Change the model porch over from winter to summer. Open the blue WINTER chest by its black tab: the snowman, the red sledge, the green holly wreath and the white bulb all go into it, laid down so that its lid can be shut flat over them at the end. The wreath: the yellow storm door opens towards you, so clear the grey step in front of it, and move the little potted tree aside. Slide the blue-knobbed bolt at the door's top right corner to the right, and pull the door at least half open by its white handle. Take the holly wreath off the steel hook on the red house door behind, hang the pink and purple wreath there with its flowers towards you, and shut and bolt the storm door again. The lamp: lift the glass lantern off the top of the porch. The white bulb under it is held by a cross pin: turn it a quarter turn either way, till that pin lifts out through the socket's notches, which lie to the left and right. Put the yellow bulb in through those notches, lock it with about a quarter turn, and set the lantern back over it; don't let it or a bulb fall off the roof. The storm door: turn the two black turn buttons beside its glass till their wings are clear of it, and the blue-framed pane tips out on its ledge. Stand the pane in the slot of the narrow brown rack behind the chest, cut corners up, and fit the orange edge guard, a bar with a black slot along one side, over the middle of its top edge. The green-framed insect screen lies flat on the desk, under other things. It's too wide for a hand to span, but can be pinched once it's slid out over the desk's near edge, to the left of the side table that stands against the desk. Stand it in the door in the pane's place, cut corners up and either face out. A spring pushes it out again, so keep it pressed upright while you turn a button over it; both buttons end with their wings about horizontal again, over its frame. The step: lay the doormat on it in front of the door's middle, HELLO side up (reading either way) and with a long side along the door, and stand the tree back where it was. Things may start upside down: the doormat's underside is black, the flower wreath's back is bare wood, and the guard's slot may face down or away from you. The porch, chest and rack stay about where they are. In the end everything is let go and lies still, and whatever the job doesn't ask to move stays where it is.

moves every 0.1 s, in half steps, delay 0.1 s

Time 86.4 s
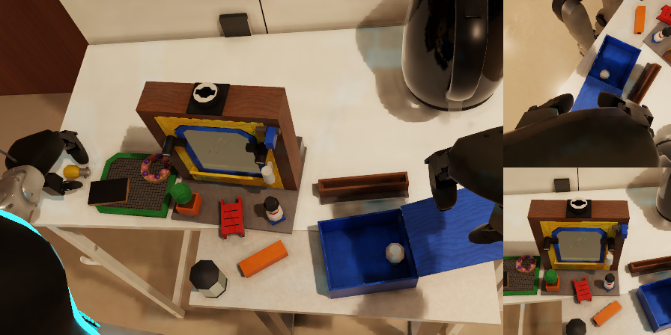C559 R528629304470594482450501586032e530586248 L388671355519598509505490599033e386620291

L496496502490506501506
L490496501480512502506
L488496500475518504506
L489496498473520503506
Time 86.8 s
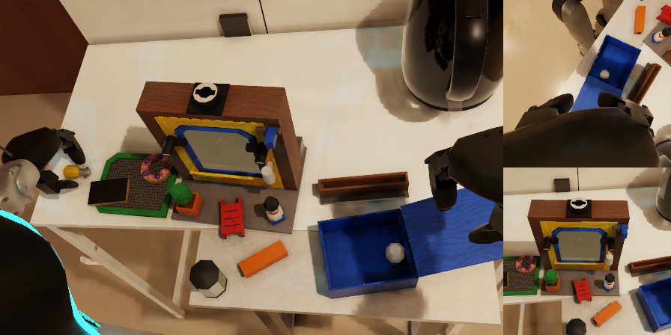C559 R528629304470594482450501586032e530586248 L386671355518598498507500600034e388619294

L494498499482514503505
L491500495491508504505
L495500497498504503505
L502498501502504501505
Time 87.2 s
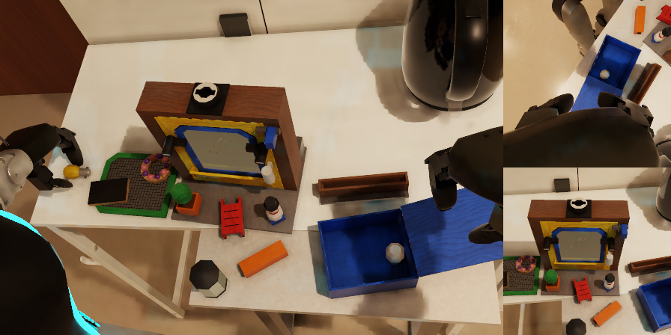C559 R528629304470594482450501586032e530586248 L385671355517598489512509599034e391618297

L502498504502504501505
L502496504502504501505
L501496503501502503505
L501496503502502501505
